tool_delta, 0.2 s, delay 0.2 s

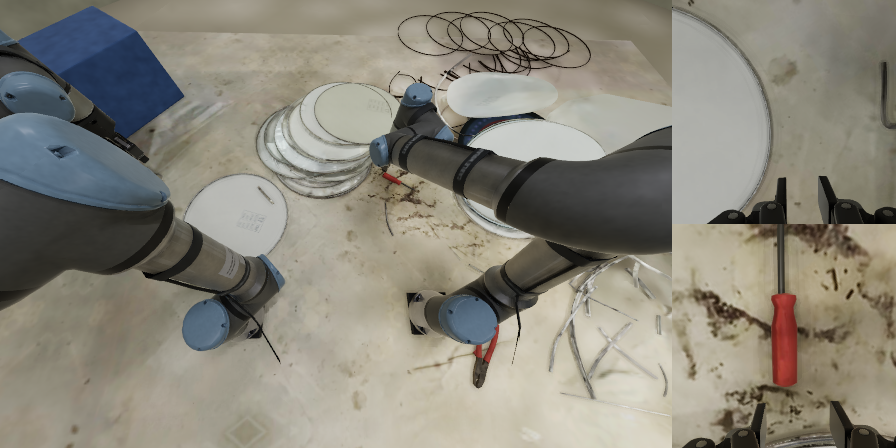R 233 686 514, 0 100 0, -54 0 -84, 47. L -623 536 419, 0 100 0, -87 0 49, 25. Camera 772, 2 94 34, 100 -2 0

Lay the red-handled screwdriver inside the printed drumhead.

R504495498500499500499 L500500500500500500501
